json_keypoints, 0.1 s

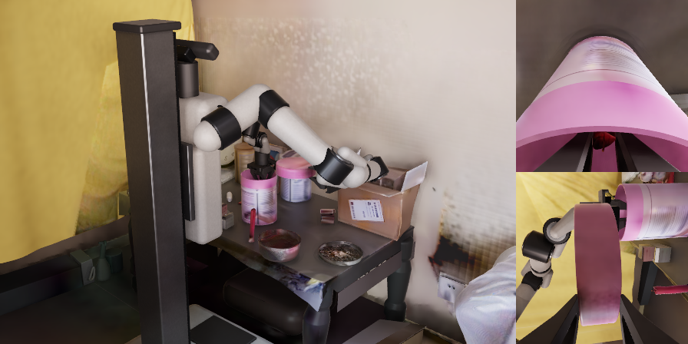R 408 -124 258, 8 99 -13, -1 -13 -99, 32. L 455 126 135, 0 1 -100, -100 -1 0, 17. Camera -1063 -1122 905, 72 60 -34, 64 -77 0
{"right": {"points": [398.0, -242.8, 273.6, 408.4, -120.8, 283.6, 407.8, -127.7, 231.8]}, "left": {"points": [454.0, 125.4, 254.5, 436.0, 126.0, 134.4, 473.2, 126.2, 134.6]}}

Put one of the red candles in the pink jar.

{"right": {"points": [398.0, -243.0, 273.5, 408.2, -123.1, 267.4, 408.0, -125.8, 247.5]}, "left": {"points": [453.2, 124.4, 240.3, 445.3, 125.1, 120.1, 465.3, 125.1, 120.5]}}
